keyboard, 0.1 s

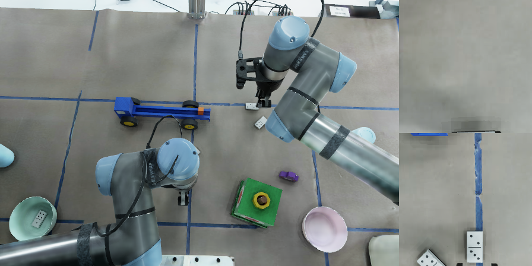R 205 753 395, 1 100 0, 4 0 100, 35. L -34 774 124, 0 100 0, 0 0 100, 43. Camera 807, 1 94 35, 100 -1 0

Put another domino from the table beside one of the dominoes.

R> x1 L> d4 w1 e2 x41
